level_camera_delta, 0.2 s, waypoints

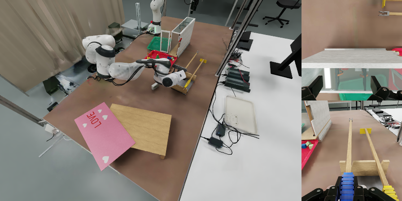R 265 759 842, 47 48 74, 84 1 -54, 24. L 415 462 1426, 0 100 1, -52 1 -85, 87. Camera 864, -2 81 59, 100 2 0

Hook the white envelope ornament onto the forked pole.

R498519501500500500476 L500500500500500500501
